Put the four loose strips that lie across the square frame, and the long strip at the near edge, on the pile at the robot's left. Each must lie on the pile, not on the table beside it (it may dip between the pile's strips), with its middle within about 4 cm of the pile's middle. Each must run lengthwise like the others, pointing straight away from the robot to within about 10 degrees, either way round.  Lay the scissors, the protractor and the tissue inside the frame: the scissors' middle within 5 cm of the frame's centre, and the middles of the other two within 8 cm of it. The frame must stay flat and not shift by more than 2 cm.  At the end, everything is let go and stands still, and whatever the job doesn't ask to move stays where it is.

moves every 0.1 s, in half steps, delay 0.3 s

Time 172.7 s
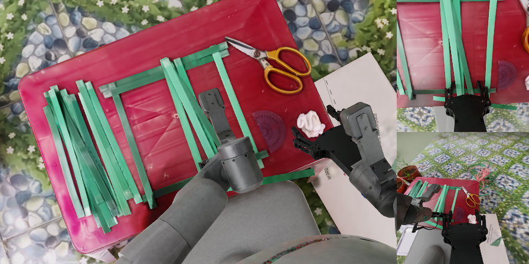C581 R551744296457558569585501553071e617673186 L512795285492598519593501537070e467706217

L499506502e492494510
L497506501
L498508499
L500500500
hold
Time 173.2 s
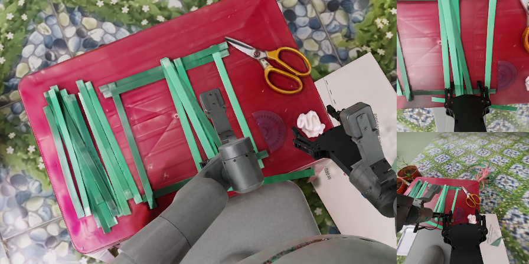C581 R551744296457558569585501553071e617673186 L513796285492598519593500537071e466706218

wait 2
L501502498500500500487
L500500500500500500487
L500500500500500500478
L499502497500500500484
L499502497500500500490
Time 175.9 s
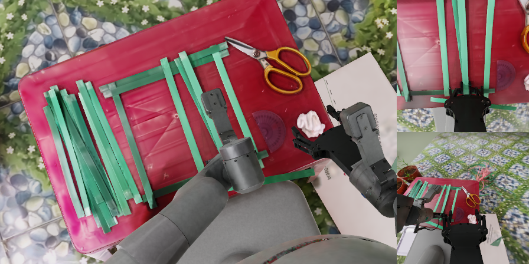C581 R551744296457558569585501553071e617673186 L513796285493598519593500537015e465705219

L496502501
L496502501
L496502501
L494478500
L492454499
L497438503
L499436504
L499462504
L500486506e490494509
L499498504e495496509
L498496506
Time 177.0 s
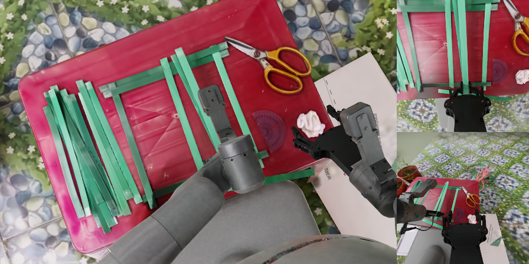C581 R551744296457558569585501553071e617673186 L512786284492598519593501537015e461705218

L501498503
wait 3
L473498491
L447496482
L428498476
L431498473
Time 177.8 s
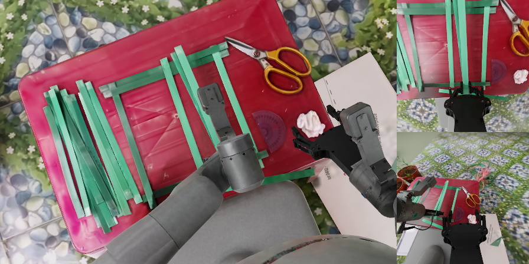C581 R551744296457558569585501553071e617673186 L511785284493598519593500537015e459704218

L435498474
L432498475e440478478
L432498475e437474479
L429496478
L432496477499502502490
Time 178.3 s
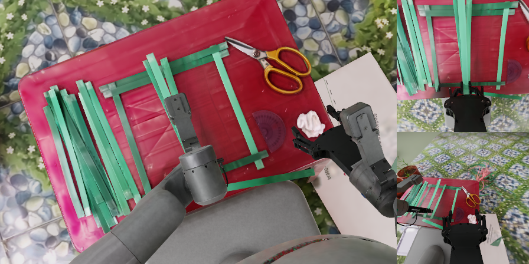C581 R551744296457558569585501553071e617673186 L495784279493598519593500537015e446702211

L430498476
L431496479
L432496477
L432496477
L432496477
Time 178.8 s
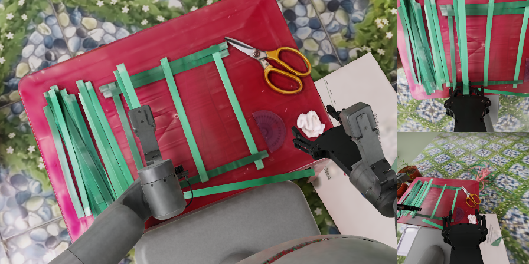C581 R551744296457558569585501553071e617673186 L478783273492598519593500536015e433695204

L436504476
L442510478
L448510480
L457510483
L474506489
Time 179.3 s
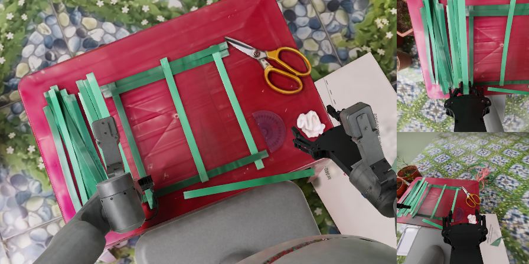C581 R551744296457558569585501553071e617673186 L462783268493598519593500536015e424688196

L487514494
L493520496
L493522496
L496520494
L497516497
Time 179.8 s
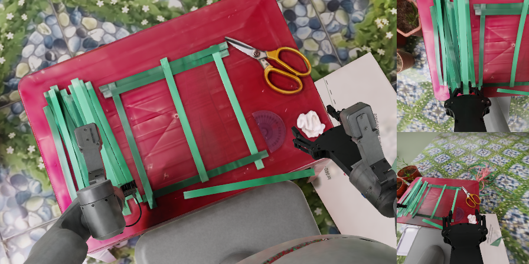C581 R551744296457558569585501553071e617673186 L455785265492598520593500536015e421685193

L497516495
L499514497
L497514495
L499512497
L499508496
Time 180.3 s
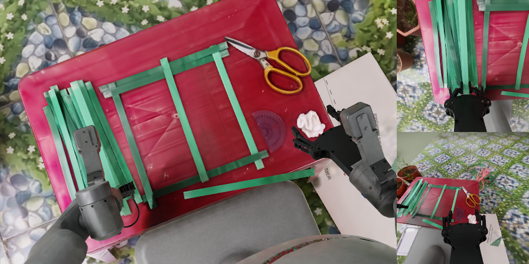C581 R551744296457558569585501553071e617673186 L454789265492598519593500536015e422686194

L501504498
hold
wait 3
L501502498500502500514
L501500498500502500511
L501500498500500500508
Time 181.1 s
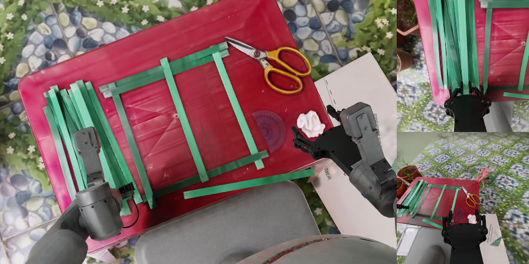C581 R551744296457558569585501553071e617673186 L453791265492598519593500536015e422687194

hold
hold
hold
hold
L504470501
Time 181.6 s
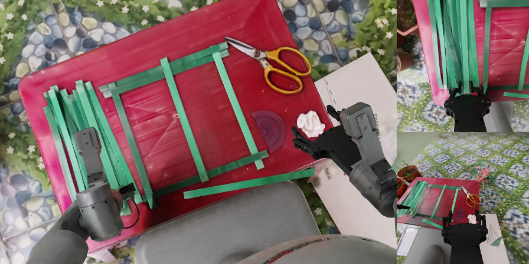C581 R551744296457558569585501553071e617673186 L454791265492598519594500535025e422687194

L508442503
L524448529
L539470553504502501500
L548480558
L545490555504502499500
L543498559
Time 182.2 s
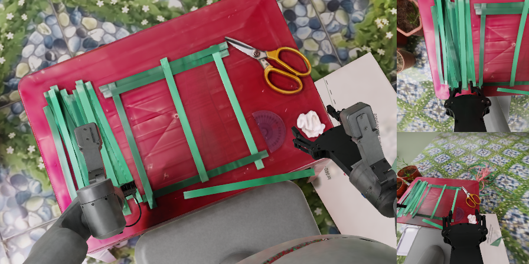C581 R551744296457558569585501553071e617673186 L455784265492598518593501536025e421685193

L545500560
L547500560502502501500
L547500562
L545500560502504501500
L545500560
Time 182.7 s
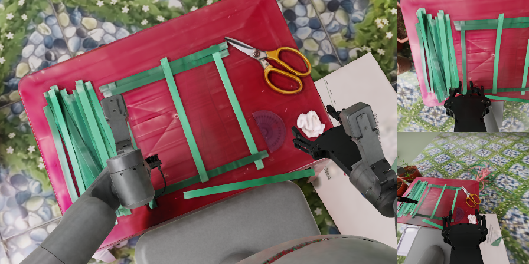C581 R551744296457558569585501553071e617673186 L468782280492597521594500535025e429692206

L547500560504502501500
L547500560
L544504557
L539504553502502501500
L535504546
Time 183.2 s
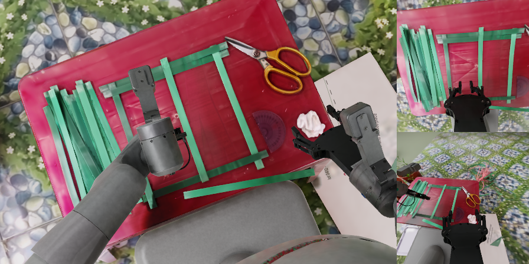C581 R551744296457558569585501553071e617673186 L478783293492597523594500533025e439696217

L530504537
L518502523
L508510513e507492517
L503518509502502501500e506492515
L505516510
